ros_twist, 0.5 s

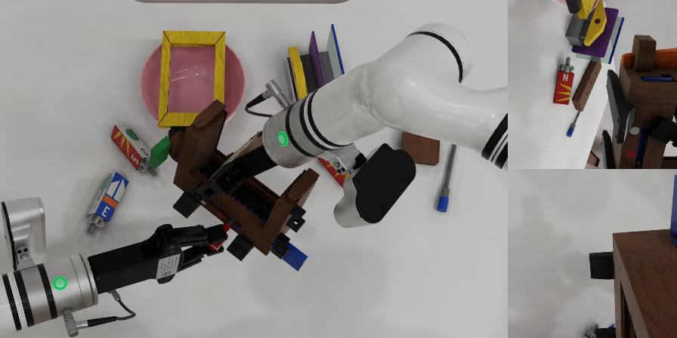R 367 47 194, -3 53 -85, -72 58 39, 52. L 288 52 203, 33 -89 -31, 35 -19 92, 20. Camera 165 5 950, 27 0 -96, 0 -100 0

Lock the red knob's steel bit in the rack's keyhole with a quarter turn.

right_twist: {linear: {x: 0.001, y: -0.001, z: -0.002}, angular: {x: 0.00, y: 0.00, z: 0.00}}
right_gripper: {position: 0.010}
left_twist: {linear: {x: 0.001, y: -0.001, z: 0.000}, angular: {x: 0.07, y: -0.04, z: -0.03}}
left_gripper: {position: 0.000}
